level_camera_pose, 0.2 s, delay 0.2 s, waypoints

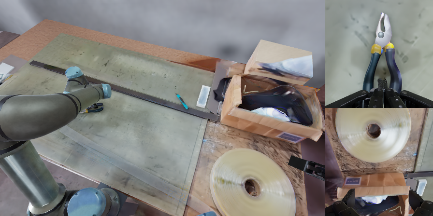R 420 472 100, 20 88 44, -91 1 41, 88. L -448 878 576, 0 100 0, -31 1 95, 1. Camera 905, 0 84 54, 100 0 0
R605618275520588544409501541088 L388720394500600500469501595001

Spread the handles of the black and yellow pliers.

L388722394500600499469501595000
